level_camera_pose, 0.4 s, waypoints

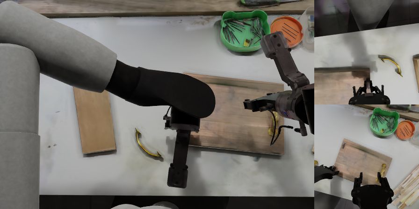R 235 714 201, -10 94 33, 96 1 27, 51. L 45 821 149, 0 100 0, -99 0 11, 11. Camera 866, -3 97 26, 100 3 0
R559679300490594533596501527051 L511705287500600500401500511011

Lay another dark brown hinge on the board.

L511708287500600500401500512000
